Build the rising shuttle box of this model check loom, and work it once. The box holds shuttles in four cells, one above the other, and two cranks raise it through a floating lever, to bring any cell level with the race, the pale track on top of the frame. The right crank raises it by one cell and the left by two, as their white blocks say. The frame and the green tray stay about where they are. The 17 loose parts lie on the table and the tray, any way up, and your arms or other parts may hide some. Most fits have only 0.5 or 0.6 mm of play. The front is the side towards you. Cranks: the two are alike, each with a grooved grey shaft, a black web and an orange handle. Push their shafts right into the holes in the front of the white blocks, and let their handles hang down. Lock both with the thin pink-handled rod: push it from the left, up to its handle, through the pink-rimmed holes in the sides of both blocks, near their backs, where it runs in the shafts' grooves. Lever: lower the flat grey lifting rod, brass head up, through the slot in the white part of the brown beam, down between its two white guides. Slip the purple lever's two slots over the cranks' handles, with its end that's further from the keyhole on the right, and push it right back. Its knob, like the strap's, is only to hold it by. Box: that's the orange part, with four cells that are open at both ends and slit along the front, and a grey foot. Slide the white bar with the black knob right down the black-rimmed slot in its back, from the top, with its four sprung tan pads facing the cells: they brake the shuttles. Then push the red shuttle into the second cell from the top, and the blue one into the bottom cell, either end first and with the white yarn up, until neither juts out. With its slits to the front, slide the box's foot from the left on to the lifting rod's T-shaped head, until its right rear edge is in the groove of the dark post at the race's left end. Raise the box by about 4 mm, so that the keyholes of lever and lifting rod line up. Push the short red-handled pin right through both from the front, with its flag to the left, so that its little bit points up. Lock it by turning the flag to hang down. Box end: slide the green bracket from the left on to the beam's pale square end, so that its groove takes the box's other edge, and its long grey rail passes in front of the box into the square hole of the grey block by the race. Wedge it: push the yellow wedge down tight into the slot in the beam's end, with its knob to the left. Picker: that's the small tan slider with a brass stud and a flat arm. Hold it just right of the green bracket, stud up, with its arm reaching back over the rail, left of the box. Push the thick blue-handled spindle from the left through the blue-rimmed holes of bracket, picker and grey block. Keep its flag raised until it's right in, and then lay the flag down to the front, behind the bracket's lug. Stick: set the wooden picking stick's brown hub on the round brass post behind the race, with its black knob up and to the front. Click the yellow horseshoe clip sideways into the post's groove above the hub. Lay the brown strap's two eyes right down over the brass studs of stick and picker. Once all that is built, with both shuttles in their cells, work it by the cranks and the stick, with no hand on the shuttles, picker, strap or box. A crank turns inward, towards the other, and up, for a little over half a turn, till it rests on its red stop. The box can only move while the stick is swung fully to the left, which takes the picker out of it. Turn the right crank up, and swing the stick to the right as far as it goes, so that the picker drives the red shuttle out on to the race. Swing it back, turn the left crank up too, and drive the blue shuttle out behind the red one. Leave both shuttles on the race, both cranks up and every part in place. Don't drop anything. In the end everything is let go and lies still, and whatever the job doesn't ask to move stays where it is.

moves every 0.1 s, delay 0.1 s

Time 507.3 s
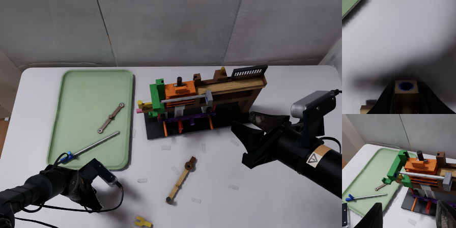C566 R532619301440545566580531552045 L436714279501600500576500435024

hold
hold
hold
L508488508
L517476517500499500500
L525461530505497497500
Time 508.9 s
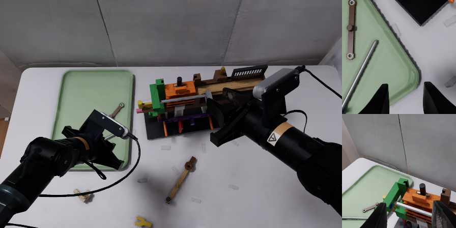C566 R517620315440535571579513560038 L458666306524587542584503446029

R437522525515489496500 L521420495514497482500
R434525513514486497500 L519420489513498482500
R433528505513484498500 L516420485513499481500
R434530495512482499500 L512420479512500481500
R434531487510481500500 L510421475512500481500
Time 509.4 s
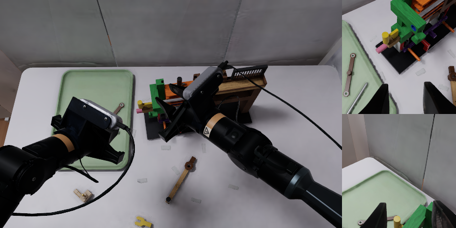C566 R491635323430529565567495574038 L466635304541569560586494449029

R437533478508480501500 L507430473510501483500
R439534473507479502500 L504439473509501484500
R444535466505479503500 L502461481505501490500
R447536462504478503500 L502478488502501494500
R452537456502477503500 L501489494500501497500
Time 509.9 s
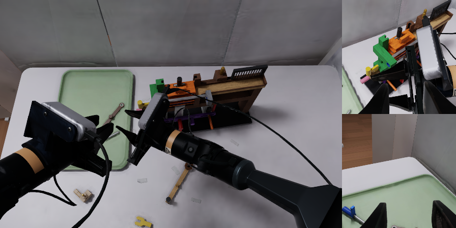C566 R466653312414525544543487590038 L468612297552552568583485447029

R455538452501477503500 L501492495
R460540448499477503500 L500492496
R464541446498477503500 L500492497
R471542444496477503500 L500492497
R475542442495478503500 L500492497
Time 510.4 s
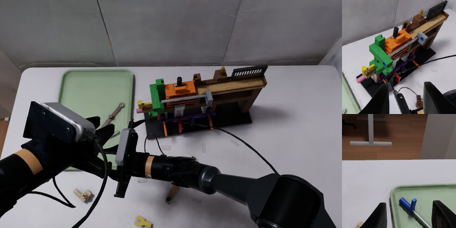C566 R449673292404524514512489599038 L469612296554552566583483446029

R482544454494482502500 L500492497
R486547466494485500500 L499493497
R490541487495492499500 L499493497
R491535501496497499500 L499493497
R489524505 L500493497
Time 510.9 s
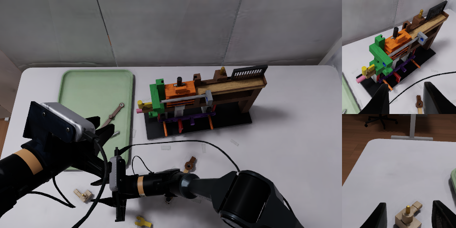C566 R443694277404526491490497599038 L469612296554552566583483446029

R487516505 L500493497
R491506503 L500493497
R495499502 L499492497
R498495500 L499493498
R498494500 L499493498
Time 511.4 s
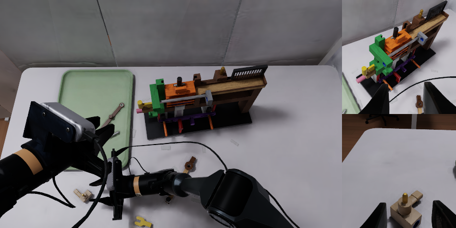C566 R440701278404527491490498599038 L469612296554552566583483446029

R499494500 L499493498
R499494500 L499492497
R499494500 L500492497
R499494500 L500493497
R499494500 L499493497
R499495500 L499492498
R499496500 L499492498
R499497500 L499493497
R500497500 L499493497
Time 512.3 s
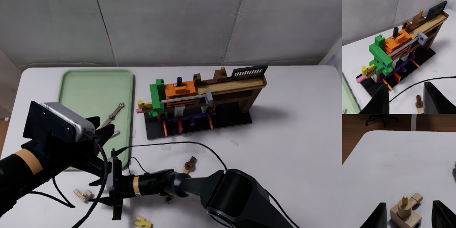C566 R440701278404526491490498600038 L469612296554552566583483446029

R500497500 L500493497
R500497500 L500493497
R500497500 L500493497
R500497500 L499493498
R500498500 L499493498
L499493497
L500492497
L499493497
R492506498 L499493497
R483513496 L499493498
R480517497 L499493497
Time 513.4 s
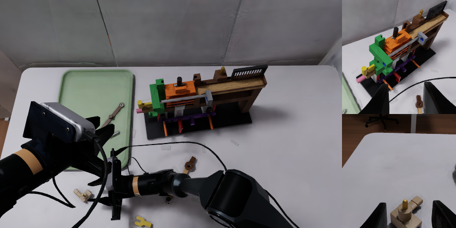C566 R438700278403525491490498600038 L469612296554552566583483446029

R483521498 L499493497
R489519500 L500493497
R493516502 L500493497
R496511502 L499493497
R498508502 L499493497
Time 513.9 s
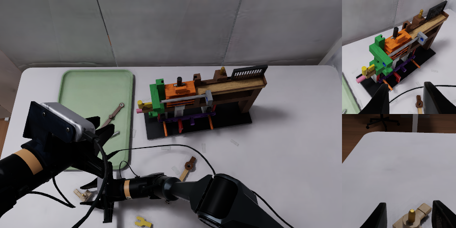C566 R433705276403524491490498599038 L469612296554552566583483446029

R500507502 L499493497
R500507502 L500493497
R500508502 L499493497
R500507502 L499493497
R500507502 L499493498
R500507502 L500493497
R500507502 L500493497
R500508502 L499493497
R501507501 L499493498
R501504501 L499493497
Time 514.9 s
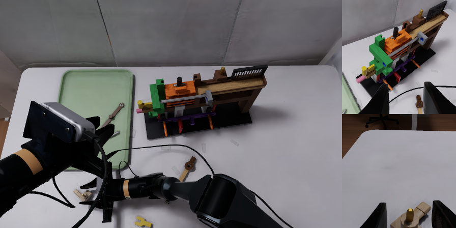C566 R432706277404525491490498600038 L469612296554552566583483446029

R501502500 L500493497
R501502501 L500493497
R500502500 L499492497
R500502500 L499493498
R501502501 L499493498
R501502500 L499493497
R500502500 L499493497
R500502501 L500493497
R501502500 L500493497
R501502500 L500492497
R501503500 L499493497
R501504500 L499493498
R501504500 L499493498
R501503500 L499493497
R500503500 L499492497
R500502500 L499493497
R500502500 L499493497
R500502500 L500493497
R500502500 L500493497
R500502500 L499492497
L499493498
L499493497
L500493497
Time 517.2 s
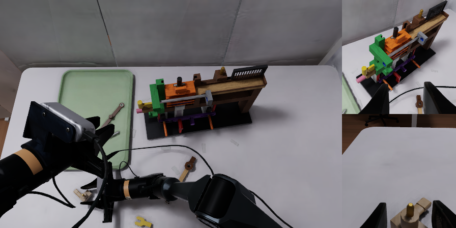C566 R432707277404525491490499600038 L469612296554552566583483446029

L500493497
L499493497
R500500500500500500462 L495505507498496501500
R500500500500500500462 L491517517493493503500
R502484502499502500478 L485535527487488505500
R504467504498503501486 L481548533482484506500
R515450514493509504486 L477558533478482506500
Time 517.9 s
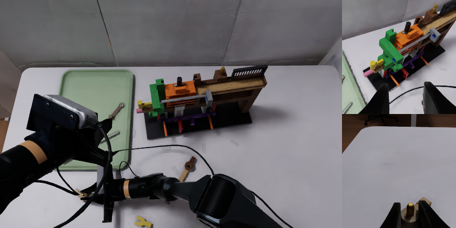C566 R433706277404526492491499600014 L466618302547559566587482455029

R523439523489515507486 L473561532477481505500
R534441530485520508490 L468560527478481505500
R541445534483523508490 L465561523478480505500
R549449535482524509490 L462562518477480506500
R554451534482525511490 L459562514477479506500
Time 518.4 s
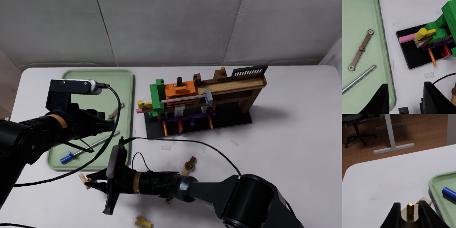C566 R443684285403520511514516598014 L454645315525582552597479487029

R560454531483525512490 L457562508477479505500
R564458529484525512490 L455562503477478505500
R568464526485525512490 L455561496477478505500
R571469523486526512490 L454560492477478506500
R574475519487526511490 L456557486478479505500
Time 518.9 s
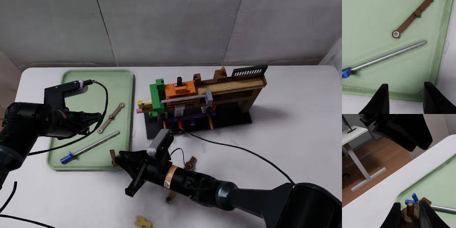C566 R467667297410515541543542580014 L436672317507596527597487522029

R577479516488525511490 L458553483479480505500
R578484513489525511490 L466544482482484504500
R579488510489525511490 L473536483485487503500
R571492506491522510490 L483527488491492502500
R564496504493519509490 L490522492495495502500
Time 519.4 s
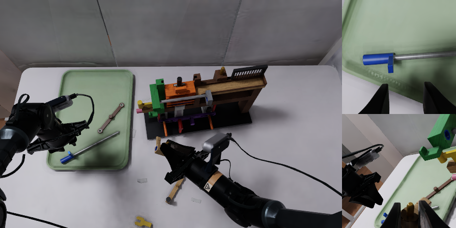C566 R497660303428514568560561552014 L422693311499600502589500546029

R541497503497512506490 L495512496498498501500
R521497502500506503490 L497505501
R509496501501503501490 L498500502
R505496501 L499499502
R505497500 L499499501
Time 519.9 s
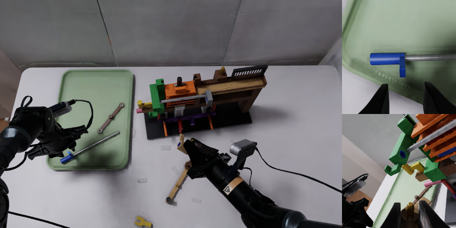C566 R509660304437514576562567539014 L420697309498600498587503548029

R504498500 L499499501
R503498499 L499499501
R503499499
R503498499
R503498499
R503498499
R503499499
R503499499
R502499500
R502499500
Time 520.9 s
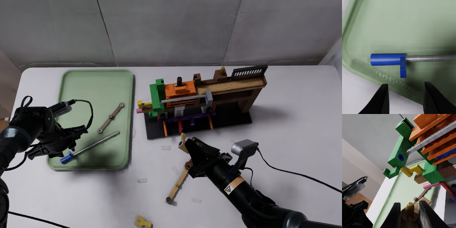C566 R510659305438514577563568539014 L420697310498600498587503549029

R502499499
R502499499
R502499499
R502499499
R502499499
R502499499
R502499500 L499510501501499500500
R502499500 L497522501502499501500
R502499499 L497526500
R501499499 L498526499501499500500
R502499499 L499519499
R502499500 L499514499
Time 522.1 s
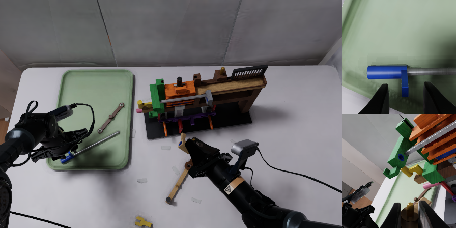C566 R510659305438514577563568539015 L419705310497600501587502550029

R502499500 L500509498
R502499499 L500506498
R502499499 L500504497
R502499499 L500504497
R502499499 L500504497
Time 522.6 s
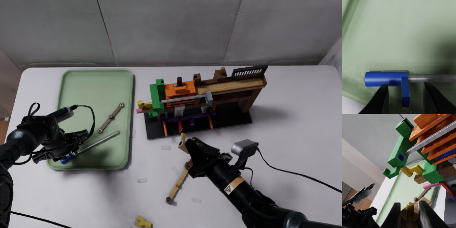C566 R510659305438514577563568539015 L419707310497600502587502550029

R502499499 L501503498
R502499500 L500503498
R502499500 L500503498
R502499499 L501503498
R501499499 L501503498
R502499499 L500503498
R502499499 L500503498
R502499500 L501503498
R502499499 L501503498
R502499499 L501503498
L500503498
R502499500 L500503498
R502499499 L500502498
R502499499 L500502498
R501499499 L500502498
R502499500 L500502498
R502499500 L500502498
R502499500 L500502498
R501499499 L500502498
R501499499 L500501499
R501499499
R502499499
R502499500
R502499500 L501500500500501500471
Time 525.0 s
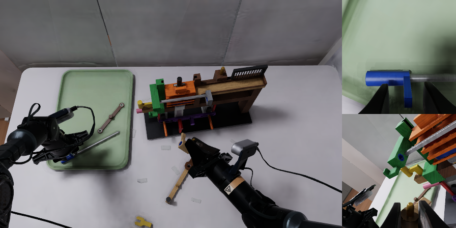C566 R510659305438514577563568539015 L419707310497600501587502550029

R502499499 L500500500500501500471
R501499499 L500500500500501500486
R502499499
R502499500
R502499500
R502499499 L502484502501501500496
R501499499 L504468504503502501496
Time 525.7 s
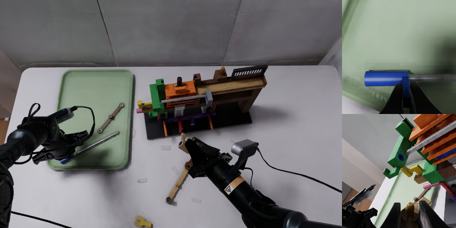C566 R510659305438514577563568539015 L419707310497600501587502550005

R502499499 L507449508510506505496
R502499500 L509438511516511508496
R502499500 L513435514522514510496
R502499499 L515437514525515511496
R501499499 L517437510527515510496
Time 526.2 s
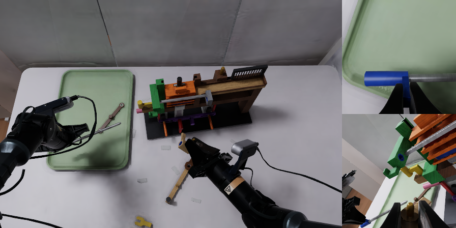C566 R510659305438514577563568539015 L422687313490597520592501539005

L519435510529515508496
R502499499 L524435509529514506496
R502499500 L528437507528513504496
R502499500 L532453505521509502496
R502499499 L533467505514506500496
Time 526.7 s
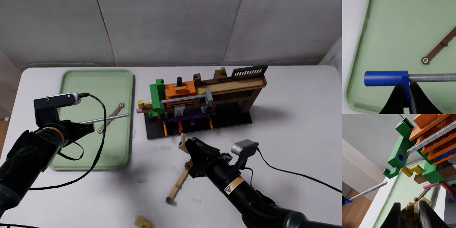C566 R510659305438514577563568539015 L433661316488581558598502518005

R502499499 L529481505508503499496
R502499499 L525486505505501499496
R502499500 L515490504503499499496
R502499500 L507493503
R502499499 L502494502
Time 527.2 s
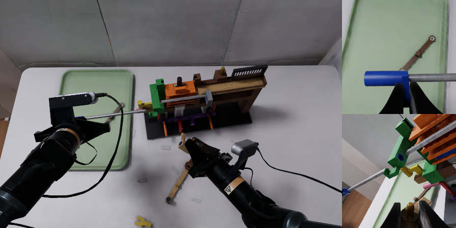C566 R510659305438514577563568539015 L441658317490577563599501515006

R501499499 L501494502
R501499499 L501494502
R502499499 L501494502
R502499500 L502494502
R502499500 L501495502
R502499499 L501496501
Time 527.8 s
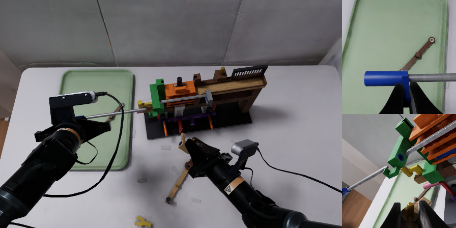C566 R510659305438514577563568539015 L442657317490577563599501515006

R501499499 L500498501
R501499499 L500498501
R502499499 L501498501
R502499500 L501498501
R502499500 L500498501
R502499500 L500498501
R502499499 L500498501
R501499499 L500498501
R501499499 L500498501
R502499499 L500498500
R502499500
R502499500
R502499499
R501499499 L502499501
L505500501
R502499499 L506500502
R502499500 L507501502
R502499500 L505501501
